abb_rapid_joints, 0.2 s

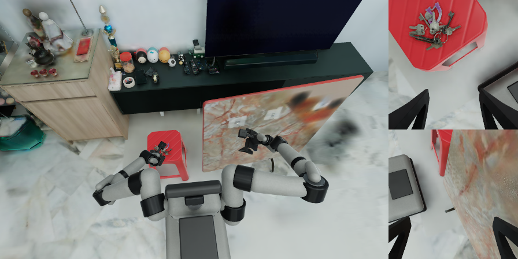R joints -51 107 -65 -122 36 -5 -46, 333 -301 436, 26 53 -81, 94 -31 10, 89. L joints -13 63 -42 -123 50 51 16, 378 209 222, 38 -10 -92, -55 -82 -14, 54. Camera -158 6 1463, 51 -4 -86, -8 -100 -1
T_ROB_R: MoveAbsJ [-50.9,107.4,-65.3,-121.6,35.9,-4.9,-46.3], vmax, fine, tool0;
T_ROB_R: g_MoveTo 89.3;
T_ROB_L: MoveAbsJ [-13.3,63.3,-41.8,-122.7,49.8,51.3,15.9], vmax, fine, tool0;
T_ROB_L: g_MoveTo 54.1;

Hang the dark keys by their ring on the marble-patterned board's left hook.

T_ROB_R: MoveAbsJ [-49.8,108.3,-65.9,-115.6,41.8,-12.9,-48.8], vmax, fine, tool0;
T_ROB_L: MoveAbsJ [0.3,56.9,-28.2,-122.3,48.3,51.6,19.6], vmax, fine, tool0;
T_ROB_L: g_MoveTo 45.8;
